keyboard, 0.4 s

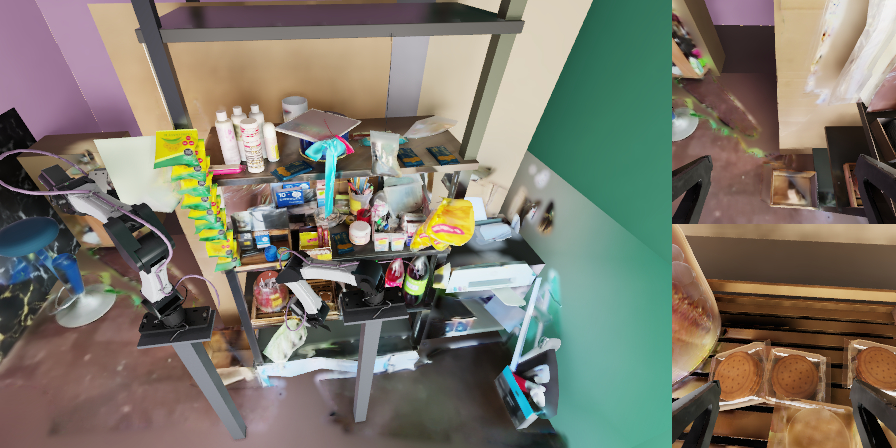R -139 1197 860, -18 51 84, 98 -1 21, 82. L -687 589 798, -9 56 82, 99 -3 12, 90. Camera 1281, 0 65 76, 100 0 0

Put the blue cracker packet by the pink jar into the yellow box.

R> d7 r41 s36 k2 q1 l1 x1
